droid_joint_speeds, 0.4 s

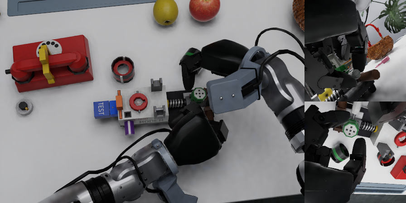R joints -39 -35 34 29 -16 -17 27, 310 -84 92, -34 32 -88, 71 71 -1, 37, tips 3 60 129, 2 105 124, -41 42 60. L joints -27 20 -69 8 92 15 20, 253 -80 56, 65 -18 -74, -3 97 -26, 13, tips 7 -73 117, 3 -100 123, -40 -49 61. Camera 54 30 776, 34 -3 -94, -8 -100 0

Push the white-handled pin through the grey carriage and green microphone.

[-0.01, -0.31, -0.15, -0.65, 0.24, 0.94, 0.57, 0.54, 0.000, -0.002, 0.000, 0.000, 0.000, 0.000, 0.000, 0.000, 0.000, -0.01, 0.00, 0.00, 0.00, 0.00, 0.00, -0.01, 1.00, 0.000, 0.000, 0.000, 0.000, 0.000, 0.000, 0.000, 0.000, 0.000]
